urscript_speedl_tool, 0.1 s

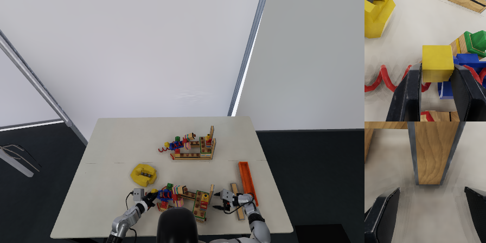R 175 979 325, -82 54 20, 23 -2 97, 56. L -146 936 348, 46 45 77, 84 -50 -21, 24. Camera 1015, 0 74 67, 100 0 0

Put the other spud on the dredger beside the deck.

speedl(in_tool([-0.046, 0.071, -0.085, 0.09, -0.78, -0.94]), a=5) # right
rq_move(82) # right
speedl(in_tool([0.000, 0.000, 0.000, 0.00, 0.00, 0.00]), a=5) # left
rq_move(227) # left
